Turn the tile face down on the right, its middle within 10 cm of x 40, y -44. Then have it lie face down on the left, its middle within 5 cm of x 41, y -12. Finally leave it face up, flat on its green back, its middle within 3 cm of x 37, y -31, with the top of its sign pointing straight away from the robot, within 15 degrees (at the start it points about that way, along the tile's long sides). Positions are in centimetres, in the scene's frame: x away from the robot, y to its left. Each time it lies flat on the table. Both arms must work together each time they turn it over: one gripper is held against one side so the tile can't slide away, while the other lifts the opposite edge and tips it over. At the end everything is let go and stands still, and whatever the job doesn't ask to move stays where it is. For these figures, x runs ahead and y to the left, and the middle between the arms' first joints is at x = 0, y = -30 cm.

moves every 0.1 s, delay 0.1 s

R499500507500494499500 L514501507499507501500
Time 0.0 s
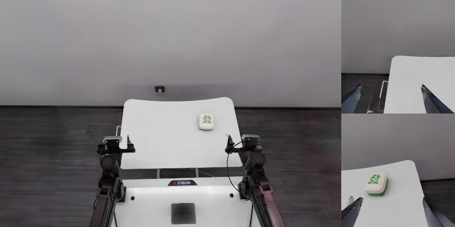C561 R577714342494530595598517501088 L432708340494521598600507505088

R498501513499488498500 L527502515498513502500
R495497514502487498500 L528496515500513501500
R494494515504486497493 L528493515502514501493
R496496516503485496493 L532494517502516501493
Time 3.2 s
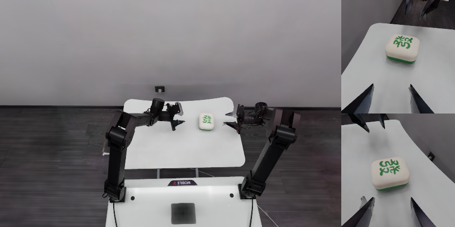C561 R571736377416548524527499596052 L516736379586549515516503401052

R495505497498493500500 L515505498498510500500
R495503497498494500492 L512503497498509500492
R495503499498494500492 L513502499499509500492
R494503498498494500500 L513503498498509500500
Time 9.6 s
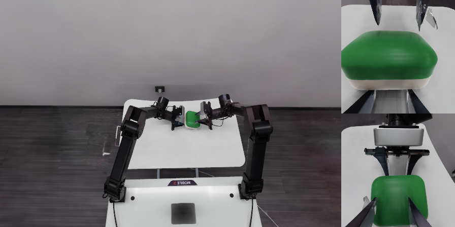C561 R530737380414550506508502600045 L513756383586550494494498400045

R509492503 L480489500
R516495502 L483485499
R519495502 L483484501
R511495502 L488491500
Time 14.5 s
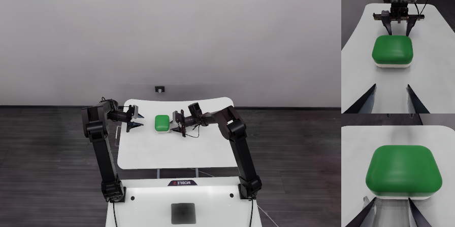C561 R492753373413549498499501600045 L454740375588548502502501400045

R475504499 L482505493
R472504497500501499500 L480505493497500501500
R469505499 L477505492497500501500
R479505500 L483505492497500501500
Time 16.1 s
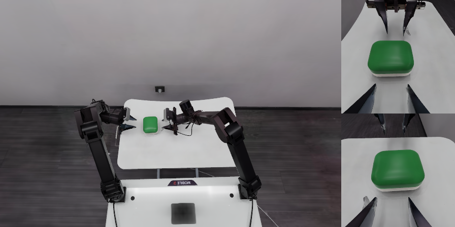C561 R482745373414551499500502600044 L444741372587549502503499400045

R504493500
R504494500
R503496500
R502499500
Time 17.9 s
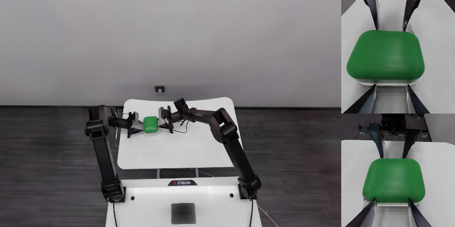C561 R474746375414551495494501600044 L453753372586551504507497400045

R500511500 L511474504502499497500
R504510499 L516471502501500496500
R508511498 L523470502502500496500
R509512497 L528471501501500496500
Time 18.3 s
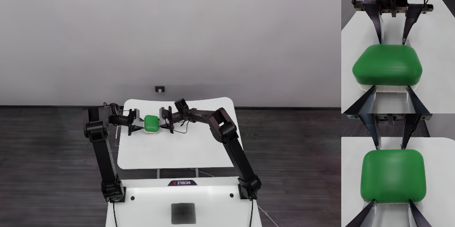C561 R476749376414552496496502600044 L455746373585552505508498400045

R509513498 L527477503501500496500
R507513498 L525484503501500496500
R510510498 L521490502501500497500
R513509498 L520493502
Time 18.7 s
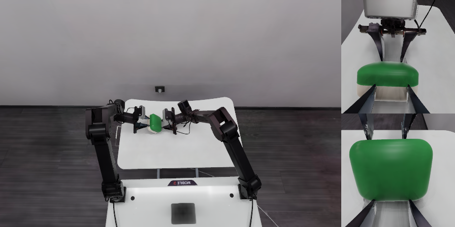C561 R481753376414552496496502600044 L464740373586550505507497400045

R517505498 L519495503
R520502499 L518495503
R517495500 L517495503
R513489501 L515495503
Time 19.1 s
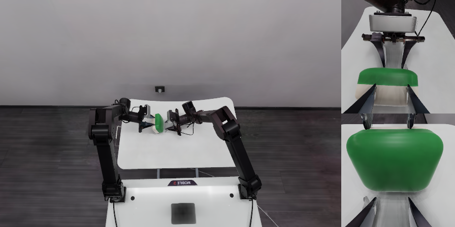C561 R487755375414551495495502600044 L472738374587549504507497400045

R507489500 L506491503
R502491498 L498488503
R498495498 L486490503
R496498498 L476494502
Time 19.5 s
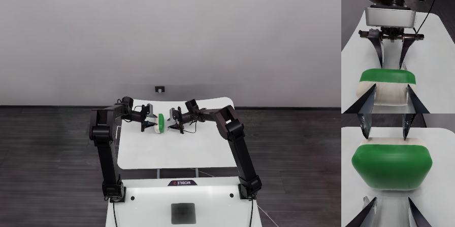C561 R490751376414551495495501600044 L474736374587549504507496400045

R494501498 L474500501
R493502499 L479505500
R490503500 L488512500
R489506500 L494516500
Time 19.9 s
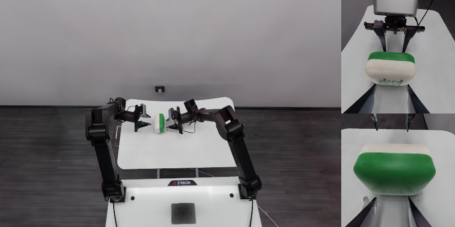C561 R488750376414550494494501600044 L465737374586550505508496400045

R487507500 L504513502
R485506501 L512508503503500499500
R488506501 L519503504503500499500
R492507501 L522500503
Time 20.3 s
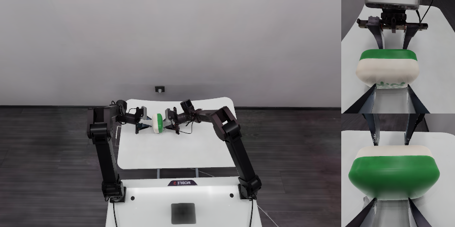C561 R483751375414551494494501600044 L467743373587550505507497400045

R498507501 L522497503
R501507500 L523495502
R507506499 L523496501
R511506499 L521497501
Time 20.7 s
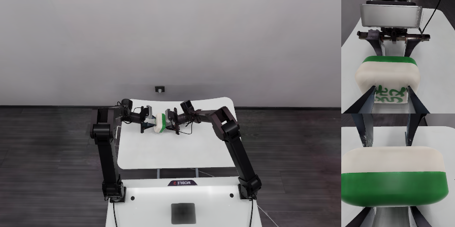C561 R485754376415553495496503600044 L475741374587549505507498400045

R521503500502498502500 L517496502
R529500501 L513494503
R535497501 L508488504
R537494501 L503483504
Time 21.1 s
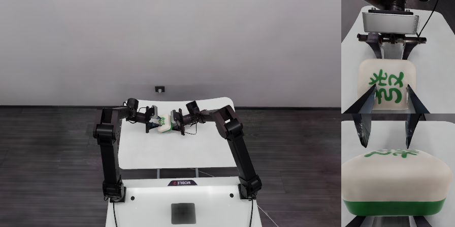C561 R495755376414552495495501600044 L481740374587550504507496400045

R526496499 L501486504
R520491498 L492491503
R516487496 L484494502
R516485497 L482494502
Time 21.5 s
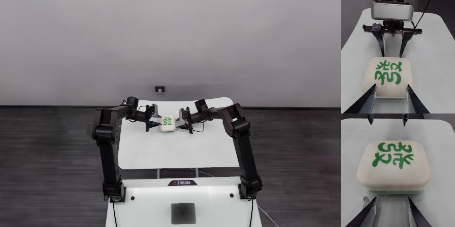C561 R504752377414551495495501600044 L479738374586550504507496400045

R510492498 L490494502503500499500
R505493497 L493493501503501498500
R502491497 L491493502503501498500
R502489498 L490493502502501498500
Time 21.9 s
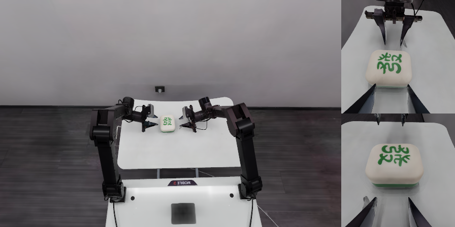C561 R508748377414551495495500600044 L474737374586551505508496400045

R502491498 L492494502502501498500
R502492498 L494495501502501498500
R502492499 L495496500502500498500
R501493499 L495496501502500498500
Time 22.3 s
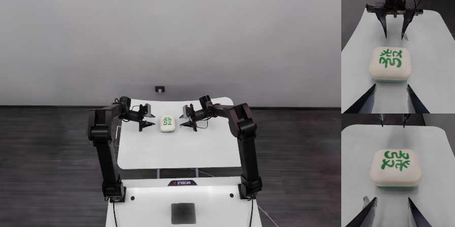C561 R508744377414551495494500600044 L471736374586551505507497400045

R501493499 L494496502502500498500
R501495499 L497495502502501498500
R500497499 L499496502502501498500
L501497501502500497500
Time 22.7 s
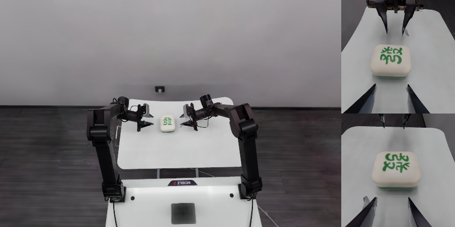C561 R509743377414551495494501600044 L469736374586551505507497400045

L501497501502500497500
L501496502502500498500
L501496503
L501497502
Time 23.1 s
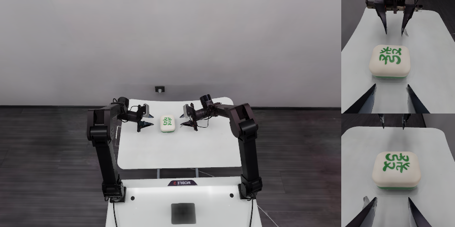C561 R509743377414551495494501600044 L469736373586550505507497400045

L500497502
hold
hold
hold
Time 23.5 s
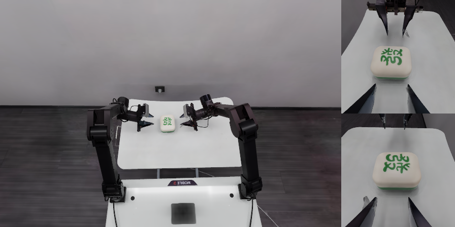C561 R509742377414551494494501600044 L469736374587549505507498400045

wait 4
R498507502 L504511502
R496513503499501500500 L507523504
R493518503 L510531504
R491519502 L511532502499501500500
R488518502 L512531502
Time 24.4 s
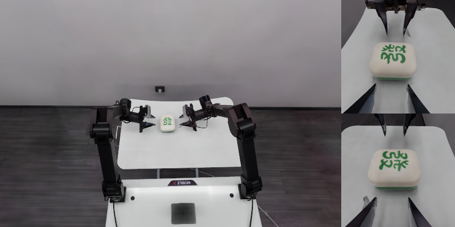C561 R507746378414550495495502600044 L472743376587549506507499400045

R488518502500502499500 L512531501
R487514501 L514521501
R486511501 L515513500
R493508500 L512507499
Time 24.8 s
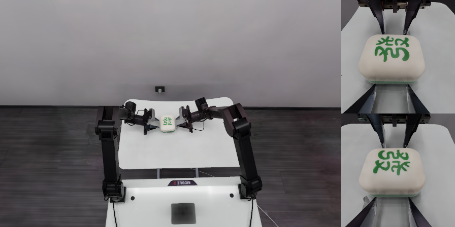C561 R501751378413550495495502600044 L477751376587548505506499400045

R501506499 L508506498
R509505495 L512506494499501502500
R516504492 L517505491
R519501491501501500500 L521505488
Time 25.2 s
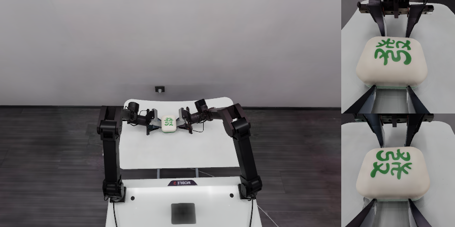C561 R503752376414551495497503600044 L481752375588548504506499400045

R520500489502501500500 L522504489
R520500489 L522503490500501501500
R520499489502501500500 L522502491
R520499489 L522502491
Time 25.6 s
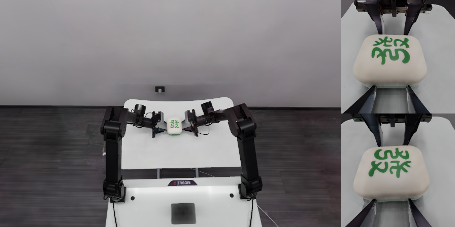C561 R513752372414551498499503600044 L490752370587548502503498400045

R519499490 L521502492
R513499493 L515502495
R508499494 L509501497501500501500
R511497496 L496499500
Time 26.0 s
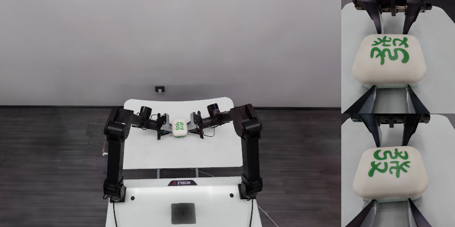C561 R519752370414551499500502600044 L496753368587549502503498400045

R517495497 L486496501
R524480497500500501513 L475481500500500501513
R529466497499500500513 L470467499500500501513
R531454496499500500525 L469456498500501500524
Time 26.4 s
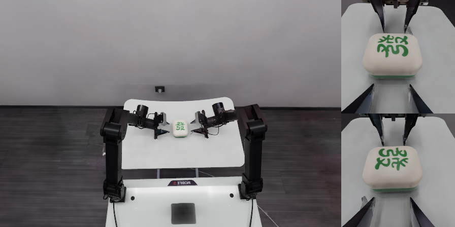C561 R526746370414551499500501600053 L490747368587549502503499400053

R532453495499499500519 L468453497499501500518
R530451494499499500523 L469451495498501500522
R528450493498499500515 L471450495498501501515
R516470493498499500508 L484471495498501501507
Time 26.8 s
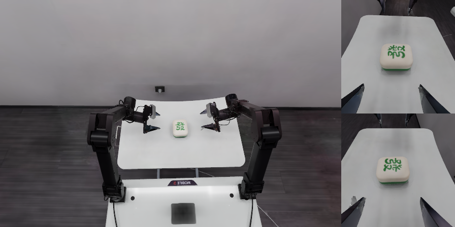C561 R539724371414551501500500600086 L476725369587549504504500400087

R505491493 L495492494
R499503495 L500503495
R499503497 L500503498
R499503497 L500503498
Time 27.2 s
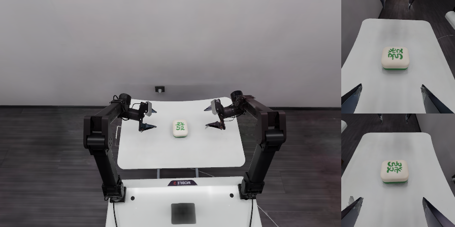C561 R541721370413550500500500600087 L475722368587549503503499400087

R500503498 L500503498
R500503498 L500503499
R500502499 L500503499
R500502499 L500502500
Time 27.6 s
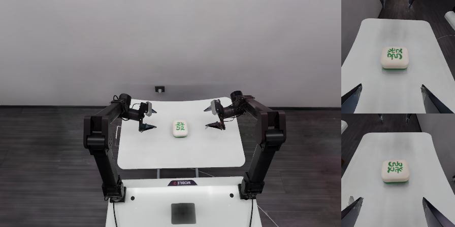C561 R541721370414550499500501600087 L475722368587549502503499400087

hold
hold
hold
hold
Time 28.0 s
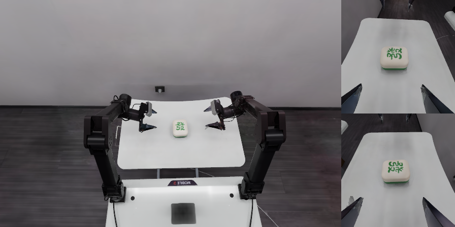C561 R541721370414550499500501600087 L475722368587549502503498400087

hold
hold
hold
hold
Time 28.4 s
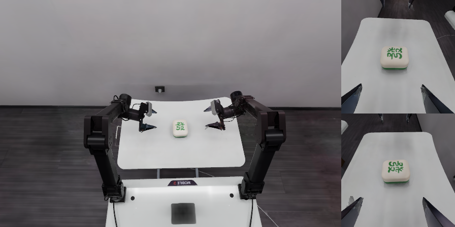C561 R541721370414550499500501600087 L475722368587549502503498400087

hold
hold
hold
hold
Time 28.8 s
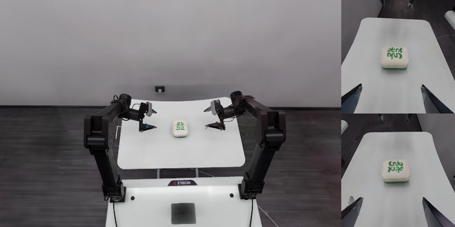C561 R541721370414550499500501600087 L475722368587550502503499400087

done
